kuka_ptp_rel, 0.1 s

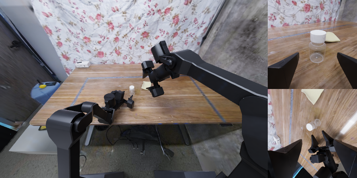R joints 23 111 108 -52 -9 92, 447 -32 210, 45 36 -81, -78 -29 -56, 59. L joints -12 128 51 66 21 3, 497 84 52, 83 -53 -18, -54 -84 1, 72. Camera 83 40 541, 69 0 -72, -2 -100 -1

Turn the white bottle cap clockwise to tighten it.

R: GRIP(59.6)
L: PTP_REL {A1 0.21, A2 -1.48, A3 -0.80, A4 -0.70, A5 0.23, A6 0.05}
L: GRIP(73.4)
